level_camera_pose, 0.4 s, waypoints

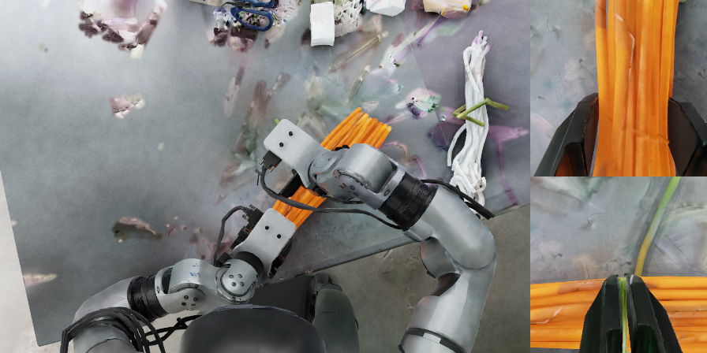R 51 807 144, -27 94 21, 66 2 75, 3. L 14 831 53, 39 74 54, 80 2 -60, 42. Camera 853, 0 99 16, 100 0 0
R513702286473594521566502575003 L504708263539574554580502440042

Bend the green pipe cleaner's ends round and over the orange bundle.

R512701287472593523566501575014 L504708263540575552579500439000
